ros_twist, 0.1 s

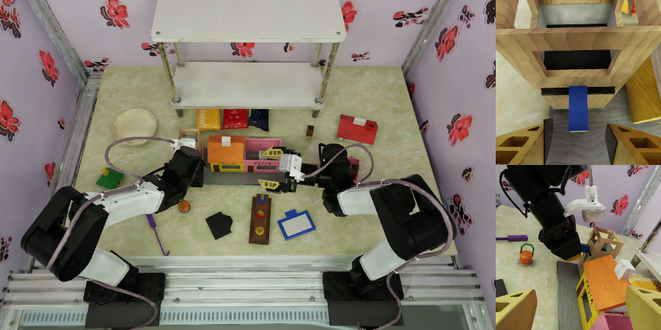R 268 -54 163, 21 97 -9, 92 -16 36, 60. L 328 158 74, 73 -3 -68, -5 -100 -1, 39. Camera -166 -4 952, 49 -1 -87, -1 -100 0

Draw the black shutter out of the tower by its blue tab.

right_twist: {linear: {x: 0.000, y: 0.000, z: 0.000}, angular: {x: 0.00, y: 0.00, z: 0.00}}
right_gripper: {position: 0.060}
left_twist: {linear: {x: -0.004, y: 0.002, z: -0.004}, angular: {x: -0.02, y: 0.04, z: 0.01}}
left_gripper: {position: 0.038}
